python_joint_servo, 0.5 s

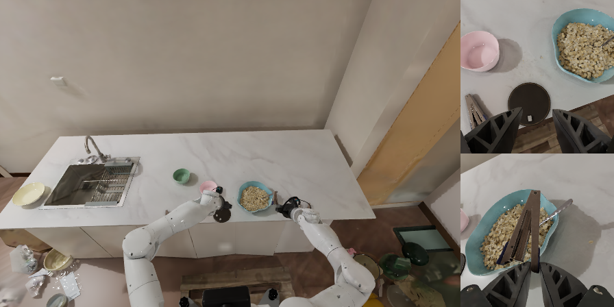R joints -36 -25 22 -77 101 24 3, 587 -322 113, 71 36 -61, 10 -91 -41, 7. L joints -6 -65 10 -80 -131 39 45, 578 4 193, 48 -21 -85, -38 -92 1, 30. Camera -65 -10 1250, 69 -4 -72, -8 -100 -2
right.servo_j([-0.634, -0.430, 0.381, -1.338, 1.757, 0.425, 0.054])
right.gripper.move(0.007)
left.servo_j([-0.102, -1.140, 0.168, -1.402, -2.292, 0.677, 0.779])
left.gripper.move(0.030)

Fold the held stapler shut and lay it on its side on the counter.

right.servo_j([-0.545, -0.488, 0.312, -1.166, 1.553, 0.578, 0.062])
right.gripper.move(0.000)
left.servo_j([-0.117, -1.143, 0.190, -1.402, -2.303, 0.666, 0.766])
